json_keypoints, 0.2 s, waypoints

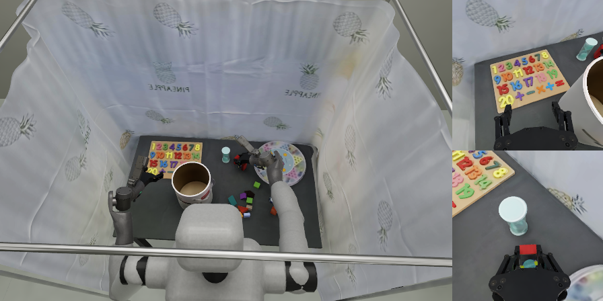R 644 -66 64, 45 55 -70, 77 -63 -1, 28. L 471 329 211, 79 -20 -58, -25 -97 -1, 72. Camera -121 -33 1366, 53 2 -85, 4 -100 0
{"right": {"points": [590.2, -132.2, 148.5, 625.0, -50.6, 64.2, 662.3, -81.2, 63.8]}, "left": {"points": [375.8, 352.8, 280.3, 459.4, 284.4, 210.5, 482.3, 373.9, 211.4]}}

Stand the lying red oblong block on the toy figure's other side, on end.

{"right": {"points": [588.9, -134.5, 141.8, 629.1, -57.8, 57.0, 655.3, -79.3, 56.7]}}
